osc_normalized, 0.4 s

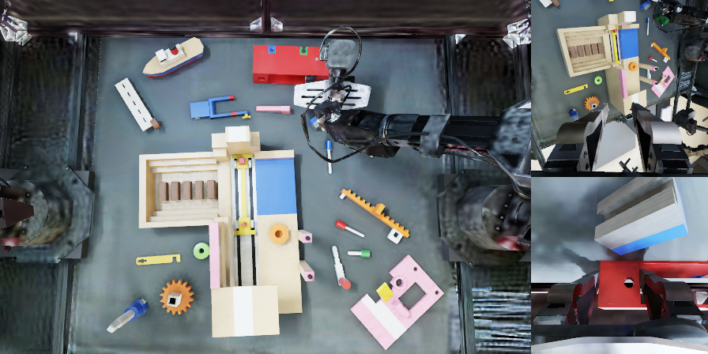R 304 -133 25, 73 -3 -68, 3 100 -1, 46. L 0 247 394, -2 -50 -87, -6 -86 50, 26. Camera 0 1 699, 12 0 -99, 1 -100 0

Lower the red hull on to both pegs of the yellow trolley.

[-0.022, -0.004, 0.095, 0.000, 0.000, 0.000, 0.98, 0.000, 0.000, 0.000, 0.000, 0.000, 0.000, 0.14]
